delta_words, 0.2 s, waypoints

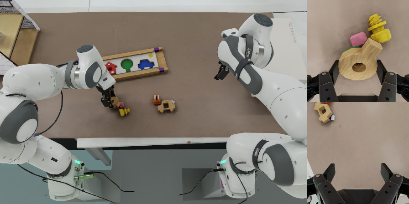R 290 993 607, -22 97 1, 33 7 94, 87. L -211 1168 535, 19 95 -26, -7 -25 -97, 66. Camera 1200, 0 91 42, 100 0 0

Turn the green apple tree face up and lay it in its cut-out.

R left 45 down 12 tipaway 2 ccw 8 tipleft 9 open 1 L right 2 up 29 away 1 ccw 1 close 41
